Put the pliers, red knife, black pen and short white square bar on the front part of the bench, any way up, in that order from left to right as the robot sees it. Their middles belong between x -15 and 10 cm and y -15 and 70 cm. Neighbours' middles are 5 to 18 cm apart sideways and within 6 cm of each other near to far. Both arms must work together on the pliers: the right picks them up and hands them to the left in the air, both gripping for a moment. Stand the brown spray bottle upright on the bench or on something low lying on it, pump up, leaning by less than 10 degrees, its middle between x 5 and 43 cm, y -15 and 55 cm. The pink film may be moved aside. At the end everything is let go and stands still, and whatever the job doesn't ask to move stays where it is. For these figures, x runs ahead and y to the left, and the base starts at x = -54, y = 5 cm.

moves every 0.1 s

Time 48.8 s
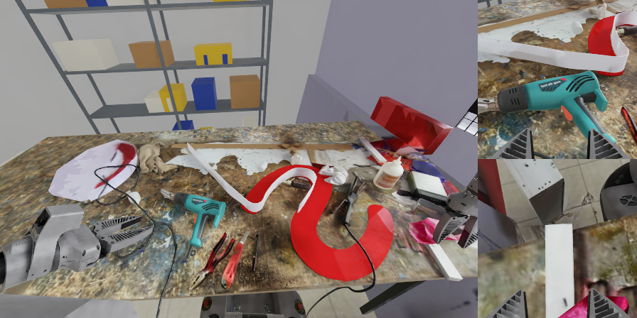C538 R658639312501598479402506521056e625521279 L427613322548560564580500440050e392527186 E500539

R498501503
R498501503
R498500502
R498500501
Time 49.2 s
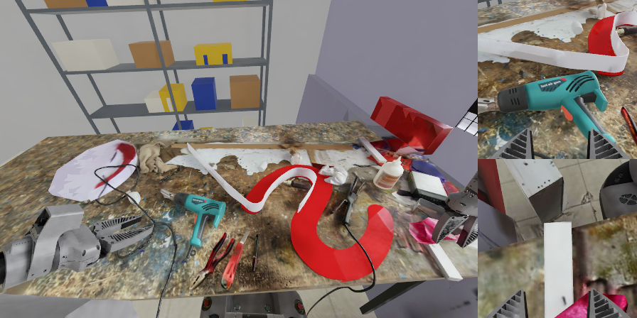C538 R657639313501598480402505521056e625521279 L427613322548560564580500440050e392527186 E500539

hold
hold
hold
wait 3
R499509496
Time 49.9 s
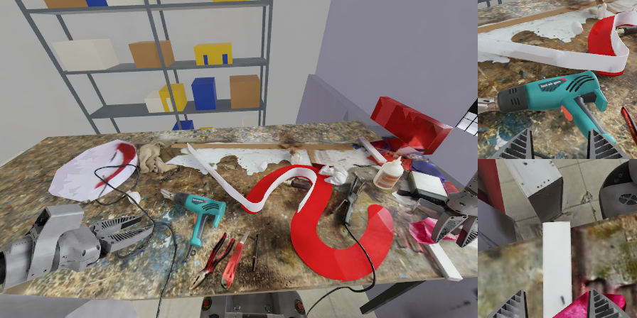C538 R657639313501598480402505521056e626521278 L427613322548560564580500440050e392527186 E500539

R499517492
R497524487499500500500
R497528483
R499525490499500499500
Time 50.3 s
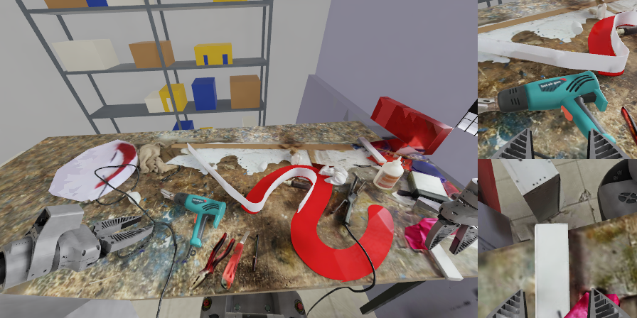C538 R655646311500598481402504521057e626524276 L427613323548560564580500440050e392527186 E500539

R504522497500499498500
R500500500500500500500
R500500500
R500503497
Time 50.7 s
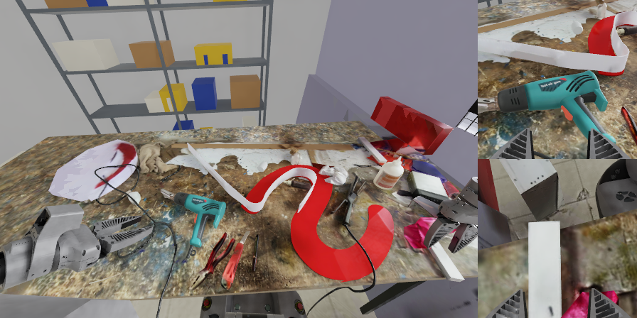C538 R654645312500598482402504522057e626523276 L427613322548560564580500440050e392527186 E500539

R499501498
R500501499
hold
hold
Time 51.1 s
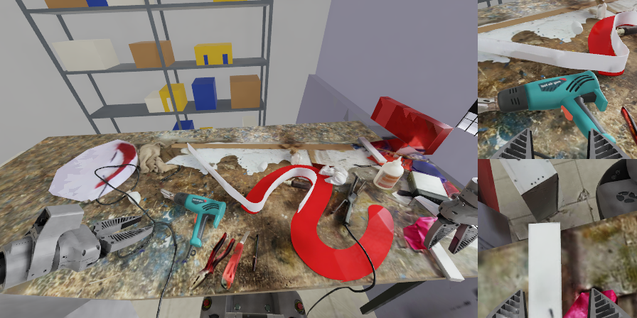C538 R654646311500598481402504522057e627523275 L427613322548560564580500440050e392527186 E500539

R500499494
R501497488499500500500
R502496483
R503495480498500499500
